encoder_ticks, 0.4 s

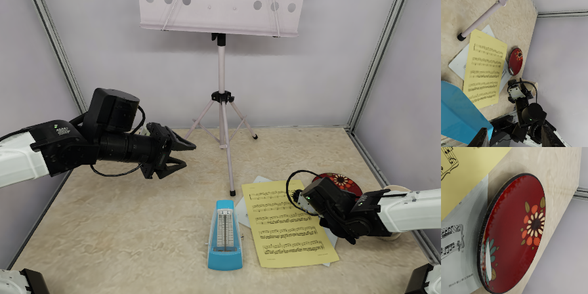R joints 46 76 29 -13 50 -37, 272 -306 89, 77 -31 -56, 52 -20 83, 28. L joints -46 73 66 -25 12 -83, 251 88 286, 42 -74 -52, 26 -45 85, 42. Camera -181 6 666, 77 1 -64, 0 -100 -1
2570,2916,2374,1905,2621,1628,28,1523,2880,2801,1765,2189,1107,42

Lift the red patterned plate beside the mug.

2563,2916,2353,1909,2648,1645,28,1523,2880,2800,1765,2189,1107,43
